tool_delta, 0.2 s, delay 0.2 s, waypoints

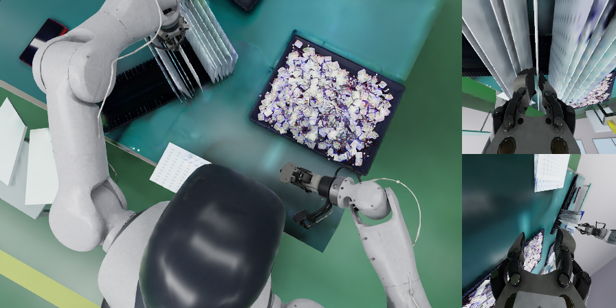R 161 1084 123, -75 58 31, -54 -81 23, 60. L -157 1049 513, 4 100 2, 87 -4 48, 2. Camera 1195, 0 99 17, 100 0 0

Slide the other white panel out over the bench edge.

R499500499498500501501 L499499502500500500513
